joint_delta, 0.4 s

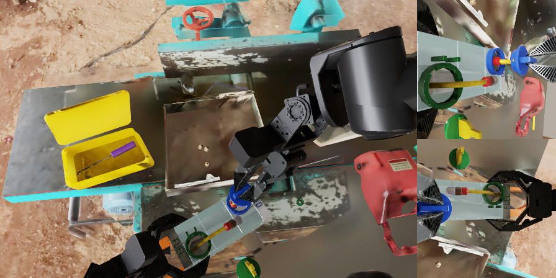R joints 64 -114 -63 -136 -59 46 34, 328 -129 141, -1 43 -90, 100 3 0, 11. L joints -9 46 -38 -121 16 24 -45, 307 -24 32, 3 -87 -50, -100 -3 0, 86. Camera 173 34 757, 42 -23 -88, -48 -88 0

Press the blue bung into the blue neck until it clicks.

R502514511499521491511489 L500500500500500500500460
